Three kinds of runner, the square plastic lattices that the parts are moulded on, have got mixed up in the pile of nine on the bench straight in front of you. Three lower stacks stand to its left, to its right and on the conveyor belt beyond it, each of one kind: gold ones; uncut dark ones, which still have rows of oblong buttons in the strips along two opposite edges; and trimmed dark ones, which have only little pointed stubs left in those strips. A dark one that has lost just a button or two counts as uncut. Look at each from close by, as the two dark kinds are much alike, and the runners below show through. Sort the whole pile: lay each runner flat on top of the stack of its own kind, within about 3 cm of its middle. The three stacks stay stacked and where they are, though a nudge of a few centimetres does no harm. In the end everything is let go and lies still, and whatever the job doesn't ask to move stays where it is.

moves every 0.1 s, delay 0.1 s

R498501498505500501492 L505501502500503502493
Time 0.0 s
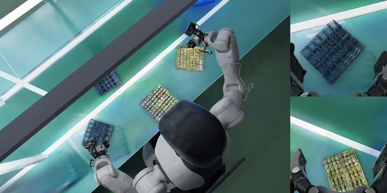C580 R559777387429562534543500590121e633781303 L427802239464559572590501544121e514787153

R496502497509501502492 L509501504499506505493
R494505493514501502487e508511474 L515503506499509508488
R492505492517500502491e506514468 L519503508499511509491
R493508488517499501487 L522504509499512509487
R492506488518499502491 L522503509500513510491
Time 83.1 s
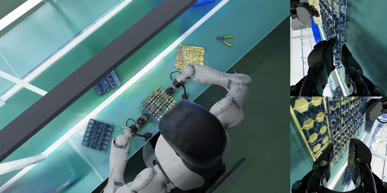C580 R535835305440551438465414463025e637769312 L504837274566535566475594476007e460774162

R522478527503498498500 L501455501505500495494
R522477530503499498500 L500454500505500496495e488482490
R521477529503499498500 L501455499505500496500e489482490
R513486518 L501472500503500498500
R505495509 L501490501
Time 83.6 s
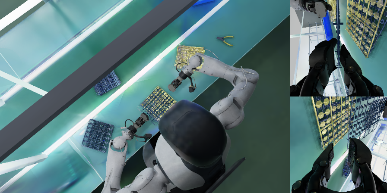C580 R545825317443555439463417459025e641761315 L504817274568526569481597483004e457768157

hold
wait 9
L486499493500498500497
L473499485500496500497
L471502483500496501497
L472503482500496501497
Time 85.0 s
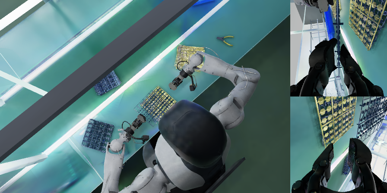C580 R545825317443555439463417459025e642760315 L496816270565525572482597483004e455763154

L470502481499495500497
L466502480499494501497
L477502486499497501497
L477502486499497500497
L472500483500496500497
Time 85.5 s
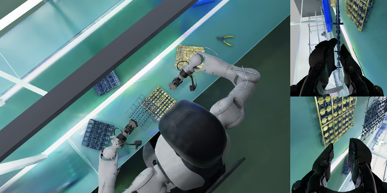C580 R545825317443555439463417459025e642760315 L484815263559524577484597482004e454755148

L466502479499495501497
L478502486499497501497
L478502486499497500497
L473500483500496500497
L466502479499494501497
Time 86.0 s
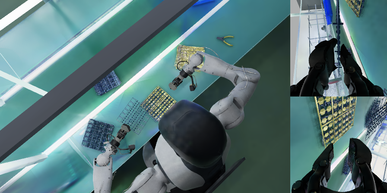C580 R545825317443555439463417459025e642760315 L470815255553524581486597481004e452748146

L478502485499496500497
L478502485499497500497
L472500483499496500497
L465501480499495501497
L478501486499497501497
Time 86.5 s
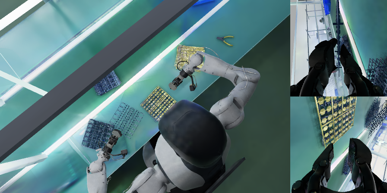C580 R545825317443555439463417459025e642760315 L455815247546524586488597480004e452742144

L478502486499497501497
L473500483500496500497
L466501479499495500497
L477501486499497501497
L477500486499496501497
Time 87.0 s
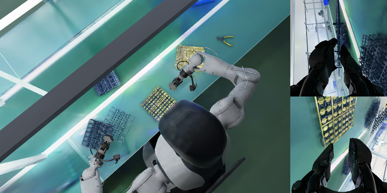C580 R545825317443555439463417459025e642760315 L443815240541524588489597478004e451740144

L472499483500496500497
L466501479499495501497
L477500487500496501497
L478500487500497500497
L473500483500496500497
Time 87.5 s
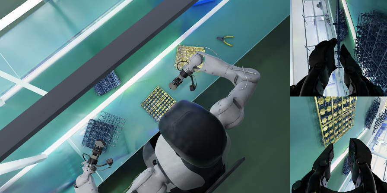C580 R545825317443555439463417459025e642760315 L430815232534524591491597478004e452740143

L466499481500494501497
L478499488500497501497e504508498
L479507489500497500497e506518500
L475514485500496500497
L476513486500496500497
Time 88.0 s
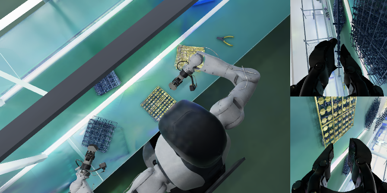C580 R545825317443555439463417459025e642760315 L417818224527524593493597477004e453747145

L484515494
L491522497
L496518499500499500523
L497509500500499501523
L498511498495500502518
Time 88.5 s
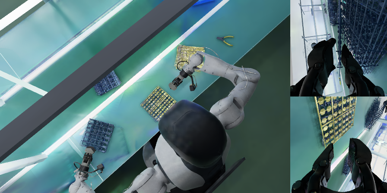C580 R545825317443555439463417459025e642760315 L414826223525525594493597476025e454755148

L499519496491500502500
L496512485490500503500
L493504476491500503500
L492492472491501502500e498475487
L495483474491501502500
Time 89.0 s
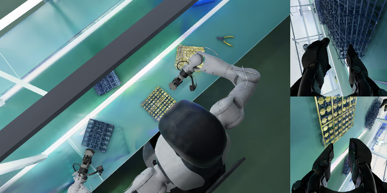C580 R545825317443555439463417459025e642760315 L412829215524538589490592463027e453747146

L496464484494500502500
L500453492495501501500
L502451495496502501500
L503454495496501501500
L504476495496501500500
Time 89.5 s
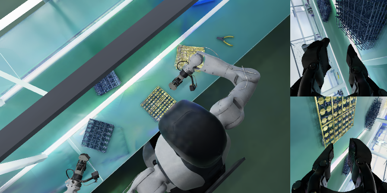C580 R545825317443555439463417459025e642760315 L410805212522545586487589457027e449723144

L503495496497501499500
L502503498
L501501499
hold
hold
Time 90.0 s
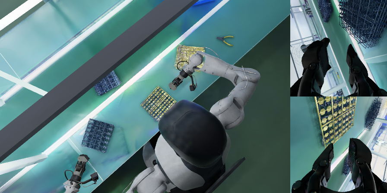C580 R545825317443555439463417459025e642760315 L411805211523546586487589456027e448717145

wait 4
L504504501499500499500e500502499
L514513504499501496500e501508497
L529524511498502492500e502517495
L545534517497504488500e503524493
L559538525497506487500e504531493
L570540533497507487500e505536494
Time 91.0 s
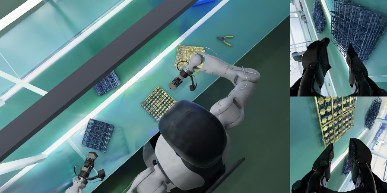C580 R545825317443555439463417459025e642760315 L428819216535548580498586450027e450726144

L579538540497510488500e507541497
L584533545498513491500e508546499
L585525551499514495500e509548504
L582517556501515500500e510547508
L576508558503515504500e510547513
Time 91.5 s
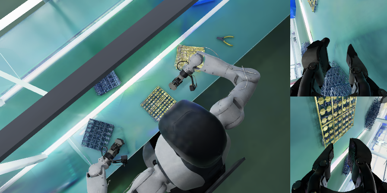C580 R545825317443555439463417459025e642760315 L470837236558549565495582443027e454747145

L567499559505513507500e510544517
L557492559507511510500e510540519
L547486556508509511500e510536521
L537481552509506511500e509531520
L527480544509504510500e508524518
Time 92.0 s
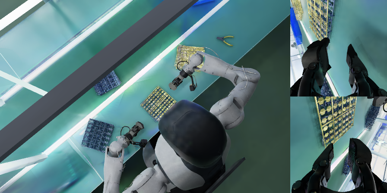C580 R545825317443555439463417459025e642760315 L498835263560554559470583454027e458765152

L519483533508503508500e506517515
L510488521505501505500e503510509
L503494510e501504504
L500497504
L499499502
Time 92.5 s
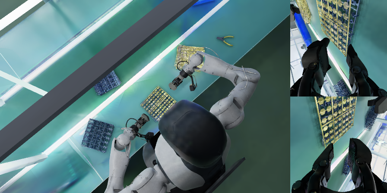C580 R545825317443555439463417459025e642760315 L503830271557554561463584460027e461772157

L499499502
L499499502
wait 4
R499513501 L503511505501500499500
R499525502499500501500 L506522510503500497500
R498533500498500502508 L510525513502500497500
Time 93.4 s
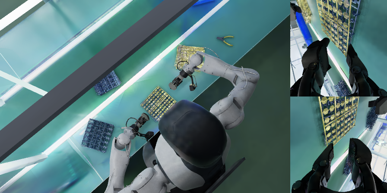C580 R545831318443555439464416459027e640763315 L504835274558551563464586463027e461774160

R498536500498500502508 L511522514501500498500e499510519
R498525499498500501506 L509511511e493502516
R493515495 L509506509
R488511491 L512501513
R491507492e495500504 L515500515
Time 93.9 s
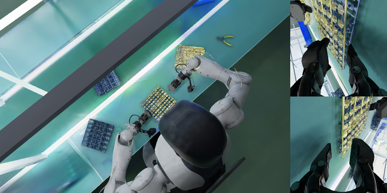C580 R543841317442553438465415461033e635770313 L509839280559550563465587464027e462778166

R496502496e498496506 L514500515e495502517
L513501514e492500518
L512501512
R499500501500500501493 L506499505
R499501501500500501493 L500496499
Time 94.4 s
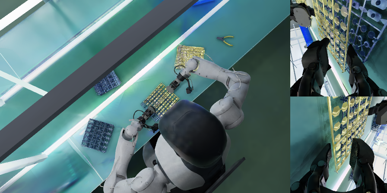C580 R543842316442552438465415461032e634770314 L515839286559550563466587464027e461779173

R499501500499500500468 L497498497e492493500
R499500499499500500472 L498499498e493494501
R499500499500500500484
R500500499500500500489
R500501499500500500489
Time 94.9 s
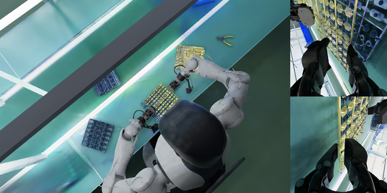C580 R542842316442552437465415461011e634770314 L514838286559550563465587464027e459778172

R501501499500500500489
R500488499497500502490 L494495494
R500476499494500505490 L489489488
R500466502493500507490 L485486483499500501500
R501466502494500507491e507486506 L486486482498500501500
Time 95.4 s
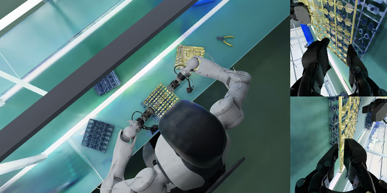C580 R542834315439543434470410468008e635768315 L511835282559551563465586463027e457774169

R501470502495500506493e506486506 L487487484e487480487
R501481501497500504494 L492491489499500501500e490485493
R500484501497500504495 L493493491
R500483500497500504495 L494493492
R500484501497500503495 L493494493499500501500
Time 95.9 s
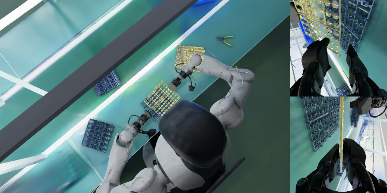C580 R542823315436533431478406475006e637764316 L506830276558552562464585462027e453768164

R500487501498500502495 L495495494
R499490501498500502495 L496495495
R500491501e500492505 L496496496
R500492501499500502495e500491505 L498497496
R500493502499500502495 L498497496
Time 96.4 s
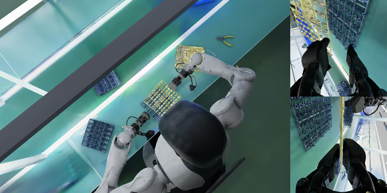C580 R542818315435529430481404479006e638762317 L504828274557553562463585461027e451764162

R499493501 L498497496
R500493501499500502495 L498497496
R500494501 L499498497
R499497501
R499498502
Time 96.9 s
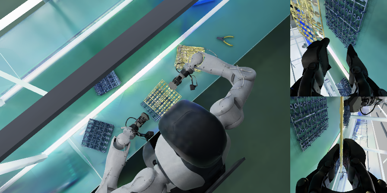C580 R542817315435527429482404480006e638761317 L503827273557554562463584461027e451763161

R499498502
R499498502
R499497501
R499498501
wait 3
R510498511501505499495
R520496522502509499495
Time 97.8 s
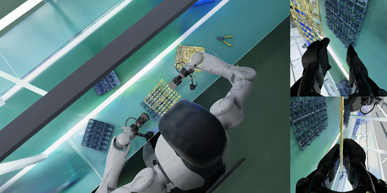C580 R544815319431527433483404480006e640758317 L503827273558553562463585461027e451763161

R522499521502508497495
R523500520501509497495
R525498523501511497495
R529500525501511496495
R529499524501511496495
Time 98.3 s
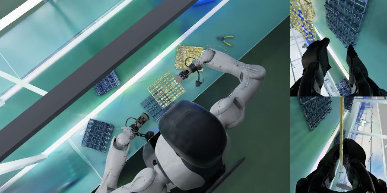C580 R554813329422530445477405481006e646748317 L503827273558553562463585461027e451763161

R529500525502511496495
R530500525501511496495
R530500525501512496495
R530501525501512495495
R530501524500511495495
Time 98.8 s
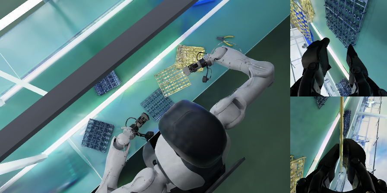C580 R566811343413534464469406485006e649735317 L503827273558553562463585461027e451763161

R530500525500511496495
R530500525500511496495
R529500525500511495495
R529500525500512495495
R529499525501512496495
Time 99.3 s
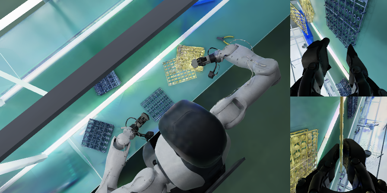C580 R581809358409539484462408492006e650726317 L503827273558553562463585461027e451763161

R530500525500511496495
R529500525500511496495
R529500525500512496495
R529500524499512496495
R528508523499511496495
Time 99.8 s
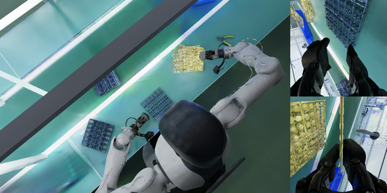C580 R592808370410542502457409500006e649723317 L503827273558553562463585461027e451763161

R527517522499510496495
R518516514499507498495
R509519506499504499495
R505524502
R503520500499501499521
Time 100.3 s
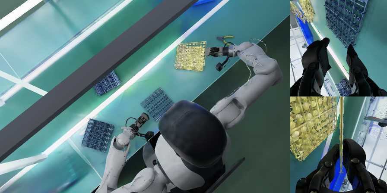C580 R600815377412546511455411504006e650728316 L503827273558553562463585461027e451763161

R501512499499501500521
R505518499500500499517
R509529498499500498500
R510534497499500498500
R510534498499500498500
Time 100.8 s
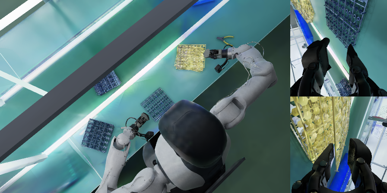C580 R603826377413548511452412505025e650737316 L503827273558553562463585461027e451763161

R519522497499500497500
R527510496499501497500
R530493496500501496500
R528482494499500494500
R519466496499499493500
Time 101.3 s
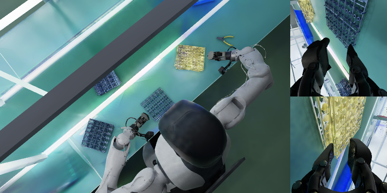C580 R614827376415552512449414505025e650739315 L503827273558553562463585461027e451763161

R511456496498499493500
R506472497499499496500
R505492497
R502503495
R502502497
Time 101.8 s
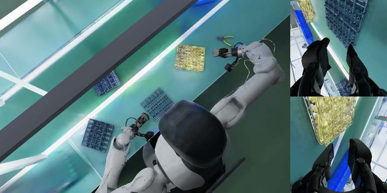C580 R616816376418556511445417505025e649724317 L503827273558553562463585461027e451763161

R502501498
R502502498
R502501499
hold
hold
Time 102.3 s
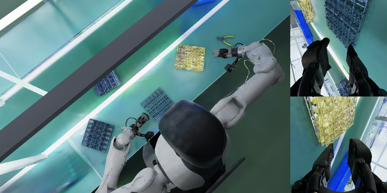C580 R617816375418556511444417506025e649724317 L503827273558553562463585461027e451763161

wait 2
R496503497498499500500e500501500
R487508488496497501500e501505500
R472515475493493503500e502510499
R457519463490489505500e502517499
R446519455488485507500e502523499
R438516448488482508500e501527499
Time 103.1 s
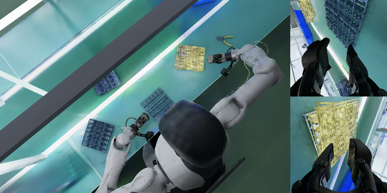C580 R603824360416554489445417510025e650730317 L503827273558553562463585461027e451763161

R433512443490480509500e500530498
R432507442492478509500e498532498
R434501443495476508500e497534496
R438497447498476507500e496535495
R443494453502477506500e494535495
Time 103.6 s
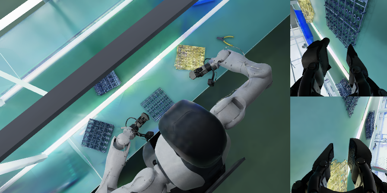C580 R571829329427543447451413497025e648746315 L503827273558553562463585461027e451763161

R448491462506479505500e492533495
R451488473509482506500e491531494
R457488481511485505500e490529495
R462487489511489504500e490526495
R467487495511492504500e490522495
